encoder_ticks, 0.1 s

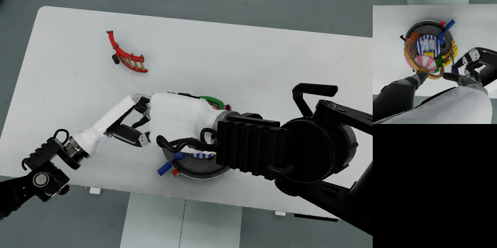R joints 127 -29 0 99 -94 32 24, 311 26 291, 10 -5 -99, 5 100 -5, 22, tips -25 136 200, -32 176 214, -39 127 163, -60 130 156, -82 134 150. L joints -25 52 -37 -116 47 17 -8, 346 67 236, -10 -99 7, 99 -9 10, 13, tips 28 118 189, 30 169 199, 37 127 148, 58 132 142, 80 136 135. Camera 184 -1 773, 29 4 -96, 9 -100 -1
3495,1717,2053,3170,983,2416,2318,22,-25,136,200,-32,176,214,-39,127,163,-60,130,156,-82,134,150,1762,2640,1623,724,2578,2241,1961,13,28,118,189,30,169,199,37,127,148,58,132,142,80,136,135

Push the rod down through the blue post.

3367,1761,2145,3137,929,2438,2278,25,-25,136,200,-32,175,214,-39,127,163,-60,130,156,-82,134,150,1762,2640,1623,723,2578,2241,1961,0,28,118,189,30,169,199,37,127,148,58,132,142,80,136,135
